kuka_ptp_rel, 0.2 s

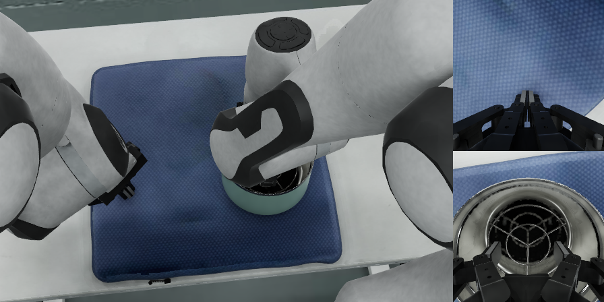R joints -3 -4 25 -162 5 157 71, 346 -120 86, -1 1 -100, -99 16 1, 65. L joints -19 5 -3 -161 -50 165 120, 343 125 44, 0 -22 -98, -66 73 -17, 1. Camera -121 7 984, 48 -6 -87, -13 -99 0

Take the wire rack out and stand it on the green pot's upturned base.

R: PTP_REL {A1 -0.37, A2 1.48, A3 0.00, A4 0.12, A5 -1.43, A6 1.25, A7 0.98}
R: GRIP(65.0)
L: GRIP(0.4)
